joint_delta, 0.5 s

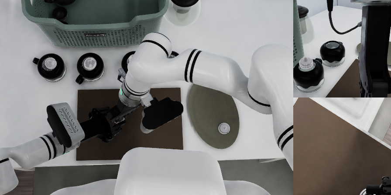R joints 79 117 -140 -50 -96 -64 31, 257 82 84, -14 25 -96, -47 83 29, 19. L joints -10 -80 160 87 158 -14 -191, 252 91 77, 40 -72 -57, -87 -49 0, 24. Camera 71 21 1014, 24 -1 -97, -4 -100 0

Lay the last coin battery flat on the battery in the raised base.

R509505499508503504504493 L500500500500500500500494
